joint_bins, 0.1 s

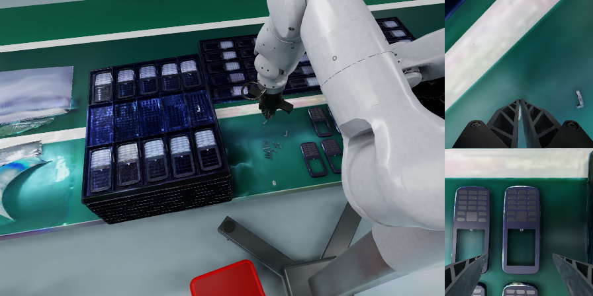R joints 4 -63 -32 -105 157 2 -58, 394 -44 58, 25 0 -97, 0 -100 0, 65. L joints 159 80 -98 -82 -123 24 -18, 446 201 28, 4 -3 -100, -70 -72 0, 3. Camera -125 440 762, 55 -9 -83, -17 -99 -1

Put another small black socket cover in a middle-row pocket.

128 128 128 128 128 128 128 205 127 128 128 128 128 128 128 0
